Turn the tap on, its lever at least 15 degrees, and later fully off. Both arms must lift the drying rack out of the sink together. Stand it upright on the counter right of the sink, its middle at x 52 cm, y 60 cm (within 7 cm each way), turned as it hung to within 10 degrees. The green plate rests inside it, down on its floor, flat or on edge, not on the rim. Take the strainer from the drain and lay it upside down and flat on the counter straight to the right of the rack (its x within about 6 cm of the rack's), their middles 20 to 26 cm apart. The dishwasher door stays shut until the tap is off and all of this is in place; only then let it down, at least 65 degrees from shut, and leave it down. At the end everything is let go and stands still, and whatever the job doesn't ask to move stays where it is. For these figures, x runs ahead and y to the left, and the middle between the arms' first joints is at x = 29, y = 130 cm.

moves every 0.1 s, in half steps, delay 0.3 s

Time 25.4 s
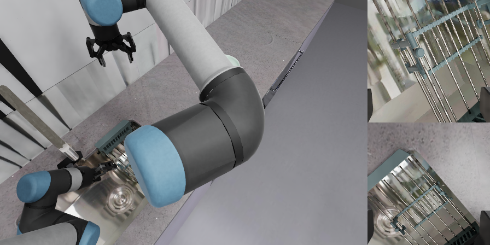C556 R440621394501600502598499520085 L424700324533584543576449541085

L538536494484474489500
L534532495487478492500
L528526494491482494500
L521518494492486496500
L512512496495490496500
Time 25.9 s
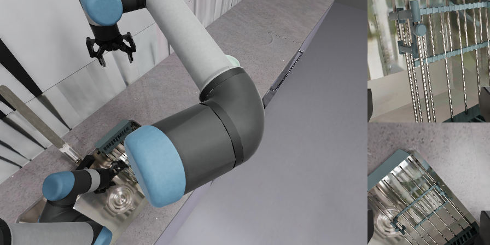C556 R440621394501600502598499520085 L433708324532586540560449562085

L506506498
L502504499
hold
hold
hold
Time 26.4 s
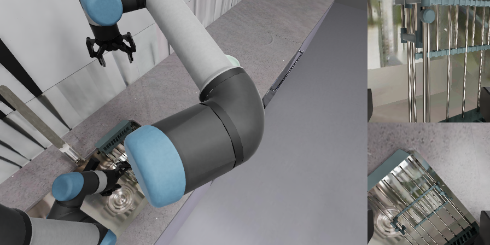C556 R440621394501600502598499520085 L437711324530587539553450569085

R497512502500498500500
R486550508496490498500
R473602510495480496500
R462656506491468494500
R463696490490460493500
R470722470487454492500
R486734445487452492500
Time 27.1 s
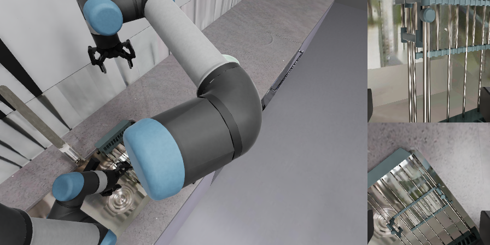C556 R436636395503600499595497530085 L437711324530587539553450569085

R506730421485452494500
R524714402487454492500
R538684394487458492500
R546646398488462494500
R544604415489470496500
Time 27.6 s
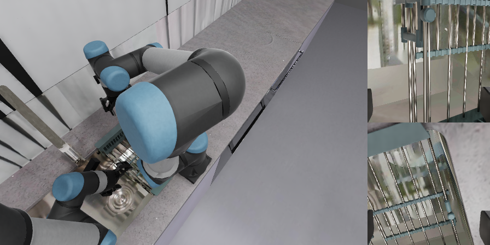C556 R434688382511599491577498563085 L437711324530587539553450569085

R531562444493482498500
R512528476499492498500
R502508496
hold
hold
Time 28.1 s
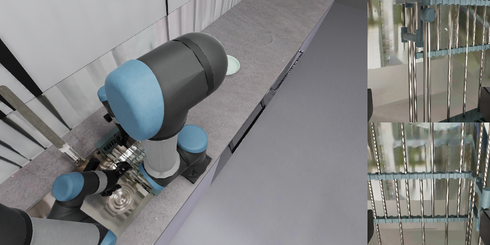C556 R441710365516598487563500577085 L437711324530587539553450569085

hold
L502508503500500500479
L504516509500500500479
L505524514500502500460
L505524516500502500475
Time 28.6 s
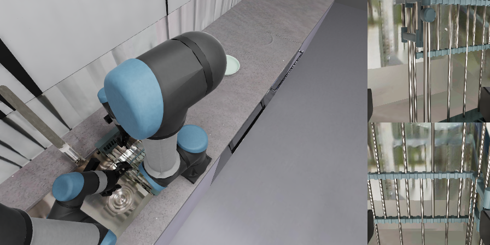C556 R441711365516598487563500578085 L437712324530587539553450569083

L505522514502500499470
L505520514502498499486
L506518511500500500490
L507516512
L506514511
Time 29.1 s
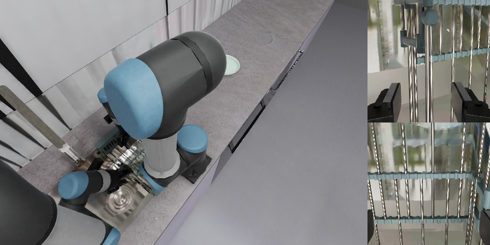C556 R441711365516598487563500578085 L438717326531587539553450569037

L506516511
L506516511
L506516511
L504510509
L504504505
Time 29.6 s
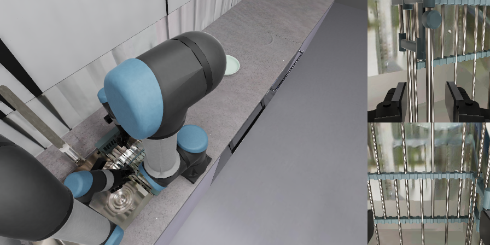C556 R441711365516598487563500578085 L439721328531587539554451569032

L502498503
hold
L500498503502500499468
L500498503502500499468
L500500503500500500471
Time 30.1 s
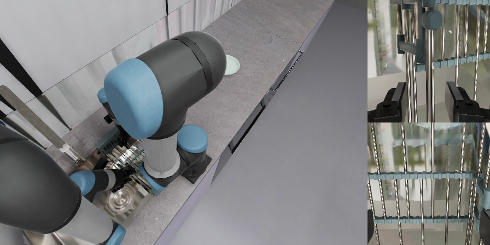C556 R441711365516598487563500578085 L440722329531587539554451569032

L500500500500498500487
hold
hold
hold
hold
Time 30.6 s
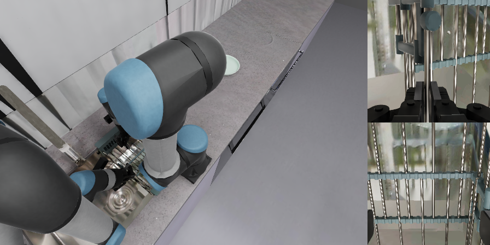C556 R441711365516598487563500578085 L440722329531587539553450569005

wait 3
L494500492
L489500486
L484500479
L484500479500502500496
L483500480
L484500482
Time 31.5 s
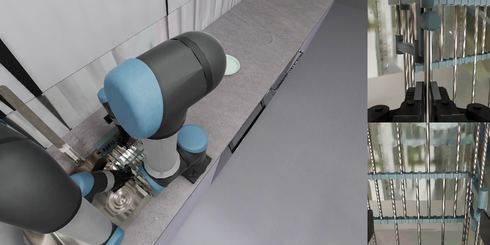C556 R441711365516598487563500578085 L439722328531587540553450569005

L489500488
L490500487
L490500487
L489500486
L489500488
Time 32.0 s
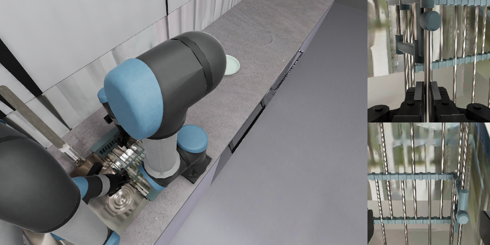C556 R441711365516598487563500578085 L436722324531587539553450568005

L489500488
L489500488
L492500489500502500496
L495500494
L495500494
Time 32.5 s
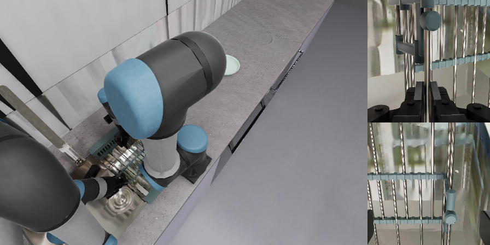C556 R441711365516598487563500578085 L433722321531587539553450568005

L495500494
L494500492
L494500492
L492500493
L494500495
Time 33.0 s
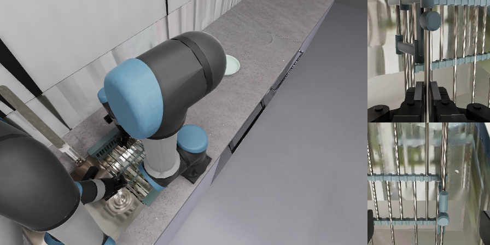C556 R441711365516598487563500578085 L433722319531587539554450568005

L494500495
L495500494
L495500494
L496500495
L496500495
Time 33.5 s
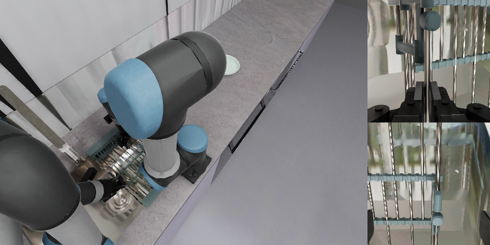C556 R441711365516598487563500578085 L431722318531587539554450568005

L495500494
L495500494
L495500494
L495500496
L495500496
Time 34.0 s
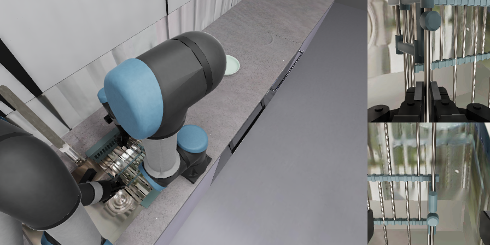C556 R441711365516598487563500578085 L431722317531587539554450568005

L496500498
hold
hold
hold
R502510499500500500479
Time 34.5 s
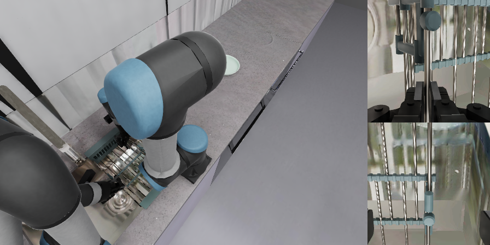C556 R441711365516598487563500578085 L430722317531587539554450568005

R504520499500500500479
R506530498500500500460
R506530498500500500473
R505528496500500500464
R506526498500500500479
R506522498500500500487
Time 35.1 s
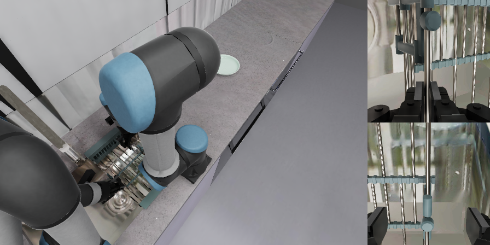C556 R442714365516598488563500578057 L430722317531587539554450568005

R504518499
R503514498
R503516498
R503516498
R503516498
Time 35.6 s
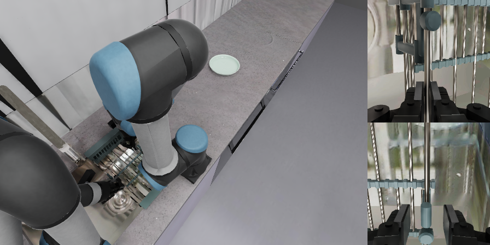C556 R443720364516598488563500578028 L430722317531587539554450568005

R503516498
R504516499
R503510500
R501504502
hold
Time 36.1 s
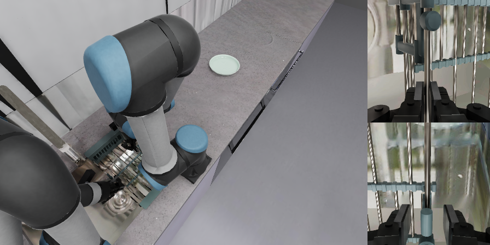C556 R444723364516598488563500578028 L430722317531587539554450568005

hold
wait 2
R500500500500500500472
R500500500500500500472
R500500500500500500473
R500500500500500500488
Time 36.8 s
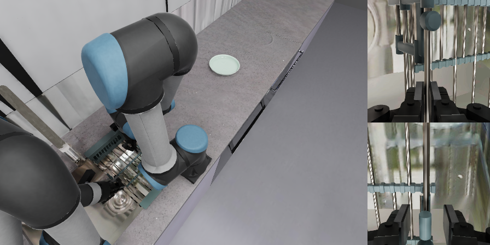C556 R444724364516598487563500578027 L430722317531587539554450568005

R500500500500500500491
R500500500500500500491 L500500500
R500498500500500500491
hold
R500490500 L500490500
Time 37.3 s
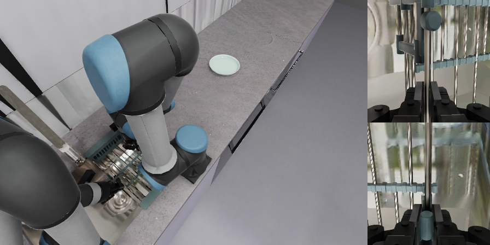C556 R444724363516598487563500578009 L430722316531587539554450568005

R500480500 L500480500
R498470501 L500472500
R498468501 L501472502
R498468501 L501472502
R500468500502500503491 L502472499501500502496
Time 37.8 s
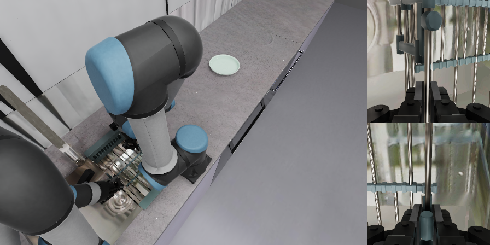C556 R444721363517598487563500578009 L430720316531587539554450568005

R500468500 L502472499502500503496
R500468500504500505491 L502472499
R500468500 L502472499502500503496
R499468498504500505491 L502472499
R499468498 L503472498502500503496
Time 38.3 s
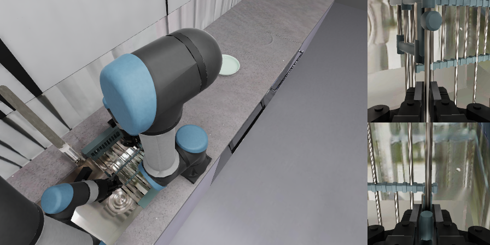C556 R444714363515598488563500578009 L430713316530587540555450567005

R500468500 L503472498502500503496
R502468499502500503491 L504472499
R500468500 L502472499502500503496
R500468500504500505491 L502474499
R500468500 L502472499504500505496
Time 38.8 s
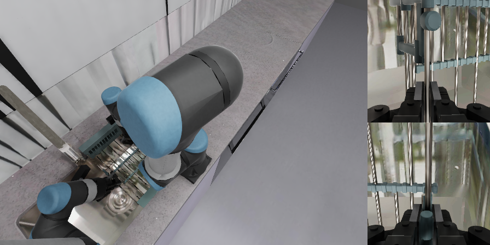C556 R445707363513599490563500578009 L431707316528587541556450566005

R500470500504500505491 L503474500
R498470501 L503474500
R498480501 L503486500
R498490501 L503494500
hold
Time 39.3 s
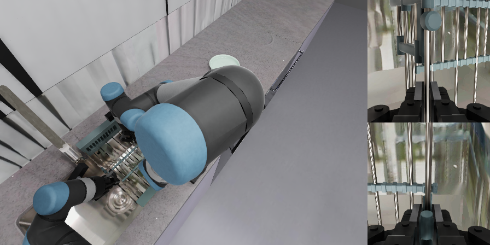C556 R445702362511599491563500578009 L431701316526587542557451566005

hold
hold
R494494509 L496496508
R489492518 L490492517
R485490524 L485490524
R484490525 L485490524
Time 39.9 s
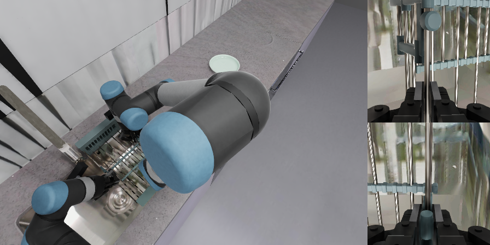C556 R445700363510599492563500578009 L431700316526587542557451566005

R482490526 L484490525
R482490526499500498491 L484490525
R482490526 L482490526500500497496
R481490524498500497491 L481490524498500497496
R479492526 L481490524
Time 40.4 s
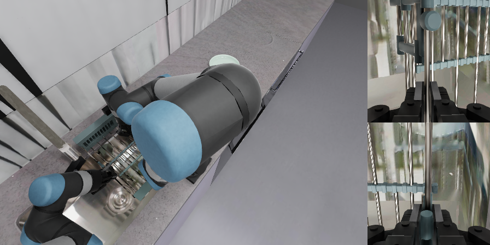C556 R442698367510599492563500578009 L428698321526587542557451566005

R479492526498500497491 L481488524498500497496
R481492524 L481490524
R481492524498500497491 L482490523498500497496
R489494516 L488494514
R495496506 L495496506
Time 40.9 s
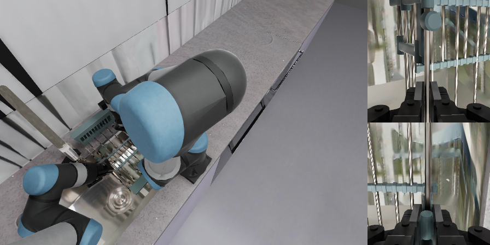C556 R438696373512599490563500578009 L424696326528587541556450566005

L498500501500500500527
L498500501500500500527
L498500501500500500527
L500498500502500499513
hold
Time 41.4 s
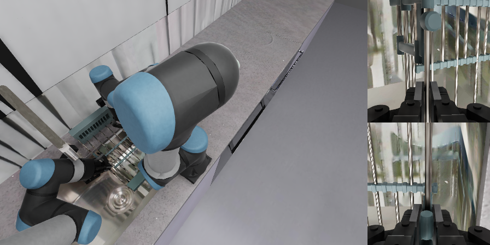C556 R436695375513599489563500578009 L422695328529587540556451567012

hold
hold
hold
hold
hold
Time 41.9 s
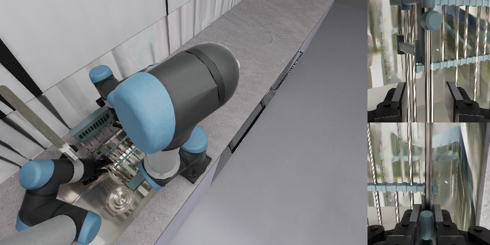C556 R436695375514599489563500578009 L422695328529586541555450567031

hold
L496492495
L494482492
R496494508 L490474487501502502500
R491488514 L489472486501504502500
R487484520499500498491 L488472484504512505511
R486486518 L488474484504520509511
R489486518498500497491 L488476484510528513521
R489486518 L487476482512532516512
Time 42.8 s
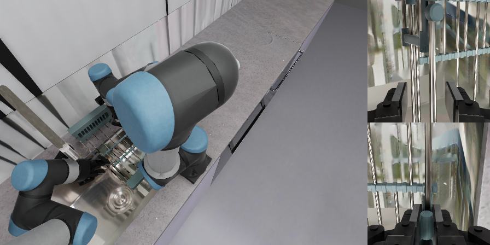C556 R435694377513599490563500578009 L420690326529586541557450565032

R489486518498500497491 L487478482512532516521
R486486518 L487478482509532516511
R491490512 L492488489506520508510
R496496508 L496494495502508503500
R500500503
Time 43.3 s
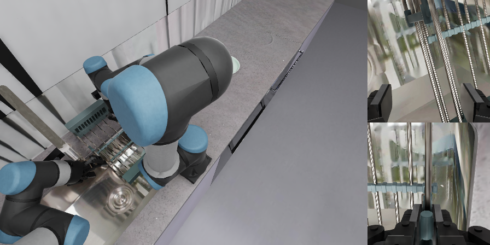C556 R431689382515598488563499578009 L417685322529587541577454545064

R498500504499498498491
R498500504
R498500504
R498500504
R498500504
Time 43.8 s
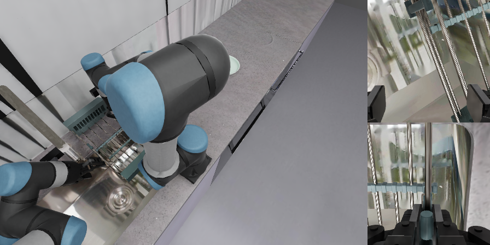C556 R430688383516598488562499578009 L416684321529587540579454542065

R498500504
hold
hold
hold
hold
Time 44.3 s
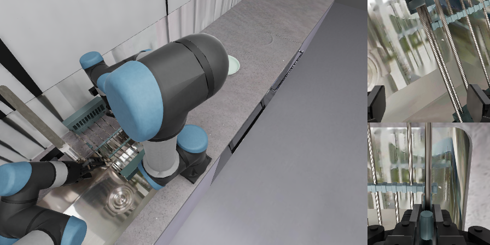C556 R430687383516598488562499578009 L416684321529587540579454542065

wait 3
R501500512
R507498542
R518498587
R535498634
R557500670501500502491
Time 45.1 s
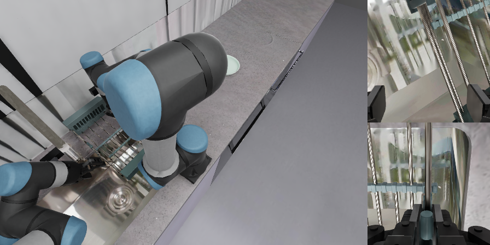C556 R430688385516598488562499579009 L416684321529587540579454542065

R588500697
R623502710502500503491
R658506714
R690510703
R715512683
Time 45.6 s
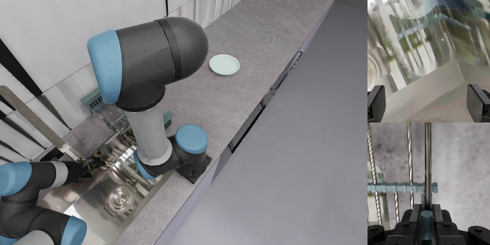C556 R443688419515598488562500579009 L417684321529587540579454542065

R732514656499498498491
R735516623
R722518593498500497491
R695516563
R652514539
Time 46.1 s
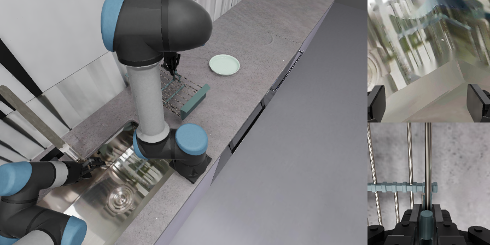C556 R494690464515598488561500579009 L417684321529587540579454542065

R596508518
R542504506
R510500503
hold
hold
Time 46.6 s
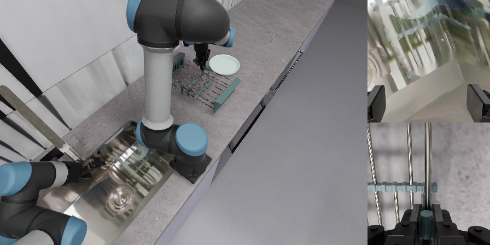C556 R525693473516598488562500579009 L417684321529587540579454542065

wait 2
R500508500
R500516500
R500522500
R499524498
R499520496
R499516496
R499512496
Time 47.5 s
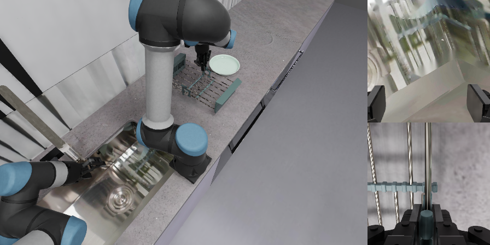C556 R525695474516598488562500579009 L417684321529587540579454542065

R499514498
R498514497
R499514496
R499508496
R499506496
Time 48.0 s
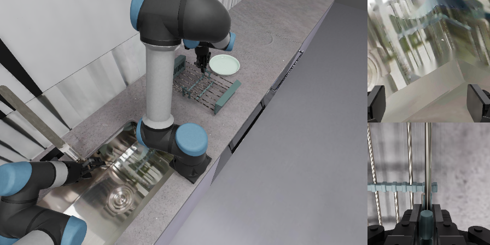C556 R525698474516598488562500579009 L417684321529587540579454542065

R498504497
R499502498
R500502497497500500523
R500502497497500500523
R499502498499500498523
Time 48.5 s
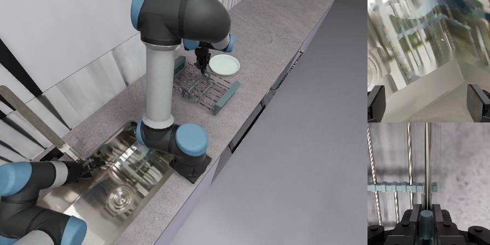C556 R525699474516598488562500579009 L417684321529587540579454542065

R498500501500500500513
hold
hold
hold
hold
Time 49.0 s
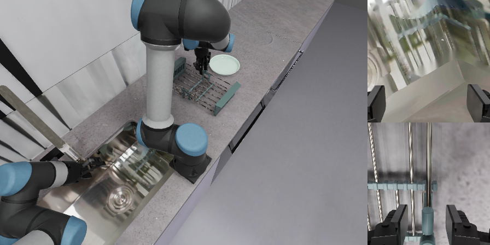C556 R525699474516598487562500579032 L417684321529587540579454542065

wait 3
R498490501
R497478502
R495470504
R495466506
R495464506
R495462506
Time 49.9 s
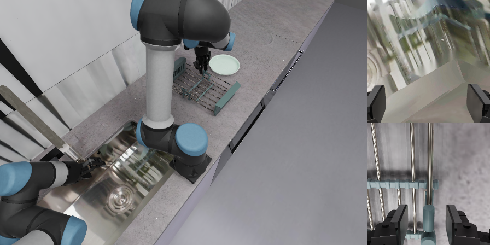C556 R525697474516598486562501579032 L417684321529587540579454542065

R494462505
R495462506
R495462506
R495464506
R495474504
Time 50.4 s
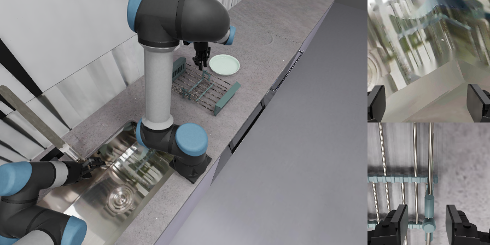C556 R524691474516598486562501579032 L417684321529587540579454542065

R498484504
R500492503
R500492503
R498494501
R498494501
